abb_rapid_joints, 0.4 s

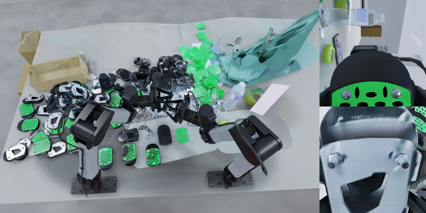R joints 29 94 25 68 -33 90, 302 -35 166, 47 88 -2, -2 -1 -100, 65. L joints -29 118 56 63 59 -93, 340 -49 167, 2 -100 1, 3 1 100, 76. Camera -103 11 924, 47 -1 -88, -4 -100 -1
T_ROB_R: MoveAbsJ [29.2,94.4,24.8,68.4,-32.9,90.1], vmax, fine, tool0;
T_ROB_R: g_MoveTo 65.3;
T_ROB_L: MoveAbsJ [-29.5,118.0,56.2,63.2,59.4,-93.2], vmax, fine, tool0;
T_ROB_L: g_MoveTo 76.4;

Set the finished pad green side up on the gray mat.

T_ROB_R: MoveAbsJ [29.2,94.4,24.8,68.5,-32.8,90.1], vmax, fine, tool0;
T_ROB_R: g_MoveTo 55.4;
T_ROB_L: MoveAbsJ [-29.5,118.1,56.2,62.8,59.2,-93.3], vmax, fine, tool0;
T_ROB_L: g_MoveTo 51.7;
